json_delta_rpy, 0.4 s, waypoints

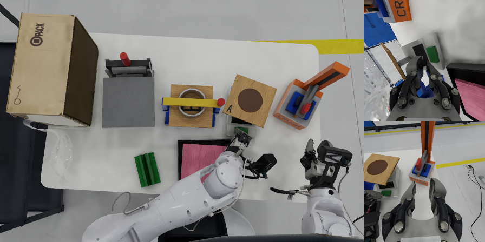R 356 -355 189, 91 -18 -38, -20 -98 -1, 31. L 403 -168 67, 60 -43 -68, -56 39 -73, 6. Camera 300 40 983, 17 0 -99, -3 -100 0

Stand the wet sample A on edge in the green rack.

{"right": {"position": {"x": 0.0, "y": -0.2, "z": 0.0}, "grip": 0.28}, "left": {"position": {"x": 0.5, "y": 4.1, "z": 8.8}, "rotation": {"roll": -10.2, "pitch": -13.4, "yaw": -0.9}, "grip": 0.24}}
